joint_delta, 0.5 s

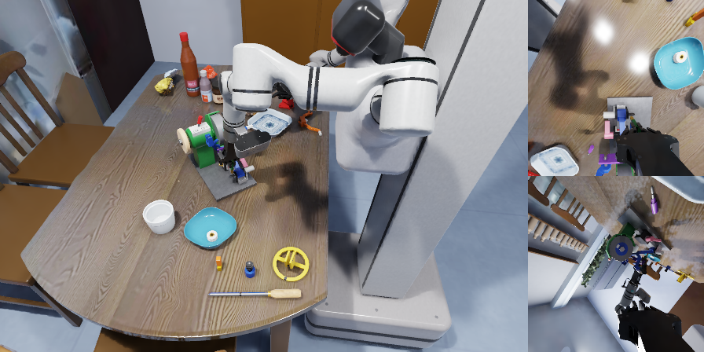R joints 0 94 -94 -36 -35 -104 195, 272 -220 231, 46 88 11, -70 44 -56, 11. L joints -90 -91 164 69 86 49 -20, 376 -4 105, 16 -18 -97, 78 62 1, 9. Camera 158 725 807, 11 -70 -71, -99 -15 -1

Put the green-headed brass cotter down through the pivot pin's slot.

R500500500500500500500499 L529501481523548492479491
